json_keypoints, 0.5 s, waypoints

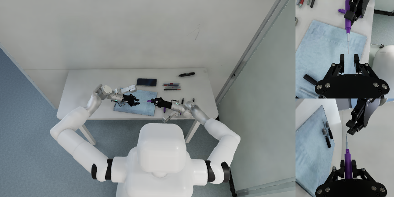R 515 17 107, 31 95 -6, 14 2 99, 14. L 496 125 123, 17 -75 -64, -97 -22 0, 19. Camera -152 49 1179, 54 0 -84, 2 -100 1
{"right": {"points": [477.7, -97.4, 114.3, 512.3, 16.2, 90.1, 516.9, 16.9, 123.6]}, "left": {"points": [475.4, 215.2, 199.0, 477.1, 120.5, 122.9, 515.2, 129.3, 122.8]}}

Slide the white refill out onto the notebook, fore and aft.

{"right": {"points": [477.7, -97.4, 114.2, 513.3, 16.3, 96.8, 516.0, 16.7, 116.6]}, "left": {"points": [488.7, 165.8, 190.2, 489.0, 72.1, 112.7, 526.3, 79.9, 112.9]}}
